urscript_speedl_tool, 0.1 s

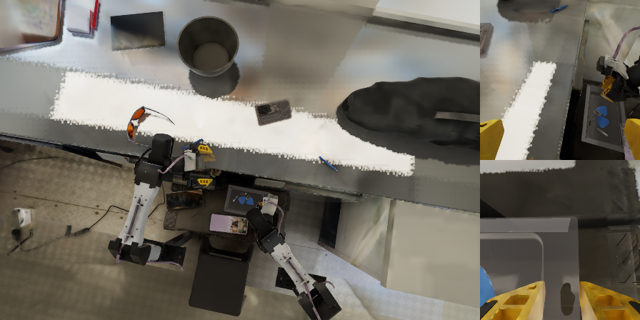R 107 1232 -10, 9 81 58, 98 3 -19, 25. L -112 1003 131, 92 38 1, 3 -5 -100, 93. Camera 1315, 0 99 15, 100 0 0

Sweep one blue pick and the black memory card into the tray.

speedl(in_tool([-0.074, -0.008, 0.108, 0.03, 0.03, 0.00]), a=5) # right
rq_move(192) # right
speedl(in_tool([0.000, 0.000, 0.000, 0.00, 0.00, 0.00]), a=5) # left
rq_move(0) # left
